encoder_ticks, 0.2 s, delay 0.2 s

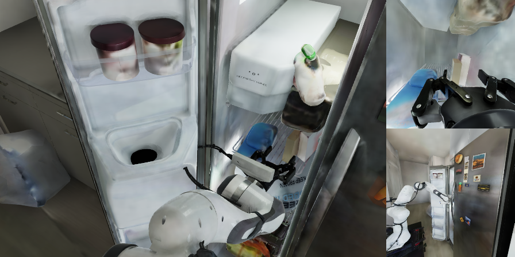R joints 36 29 -34 -103 -156 139 -14, 829 39 104, 98 -16 9, -17 -98 14, 82. Camera 41 -87 905, 63 38 -68, 51 -86 0
2461,2382,1661,873,275,3626,1890,82

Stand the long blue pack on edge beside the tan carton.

2560,2300,1606,746,289,3603,1639,82
